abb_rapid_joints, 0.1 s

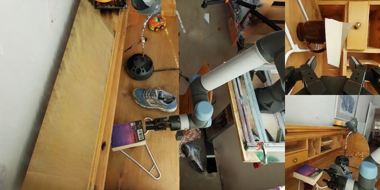R joints -174 -54 112 -54 -274 90, 680 221 102, 98 17 -6, 6 2 100, 68. Camera 690 519 1049, 3 -44 -90, -100 -7 1
MoveAbsJ [-174.0,-54.3,111.5,-53.8,-273.7,89.6], vmax, fine, tool0;
g_MoveTo 68.0;

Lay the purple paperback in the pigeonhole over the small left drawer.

MoveAbsJ [-173.7,-51.5,109.0,-56.8,-273.9,90.0], vmax, fine, tool0;
